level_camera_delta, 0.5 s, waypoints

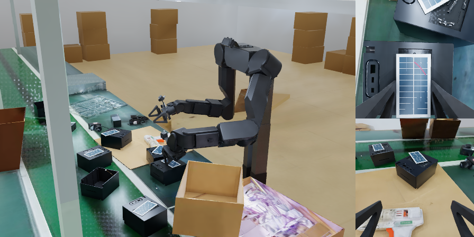R -144 725 1991, -89 34 -31, -33 -2 94, 99. L -32 779 1548, -23 91 34, 78 -4 62, 49. Camera 867, 0 34 94, 100 0 0

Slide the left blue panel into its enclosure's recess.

R499498499 L498500506500501500495
